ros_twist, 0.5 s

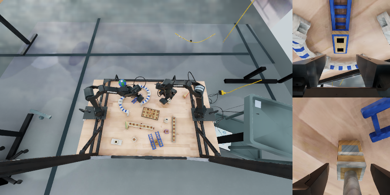R 131 -192 46, -24 -24 -94, 71 -71 0, 53. L 185 112 61, 37 -33 -87, 67 75 0, 54. Camera -290 22 1046, 41 1 -91, 2 -100 0

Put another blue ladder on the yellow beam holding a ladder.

right_twist: {linear: {x: 0.007, y: 0.006, z: 0.061}, angular: {x: 0.01, y: 0.00, z: -0.01}}
right_gripper: {position: 0.055}
left_twist: {linear: {x: 0.012, y: -0.013, z: -0.047}, angular: {x: 0.00, y: 0.00, z: 0.00}}
left_gripper: {position: 0.054}
